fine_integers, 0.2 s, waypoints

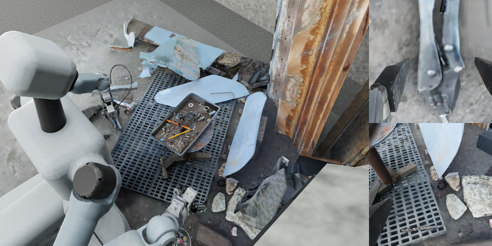R 303 -329 364, 79 22 -57, 26 -97 -2, 101. L 378 507 -8, -2 -14 -99, -95 30 -2, 68. Camera -64 -626 1466, 41 43 -80, 74 -67 2
30293,-32853,36437,-26479,-3329,-13810,10140,37766,50716,-756,17941,-24504,1519,6761

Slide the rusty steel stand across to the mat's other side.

31305,-31746,34937,-26479,-3329,-13810,10140,37766,50716,2244,17852,-24547,1576,6828
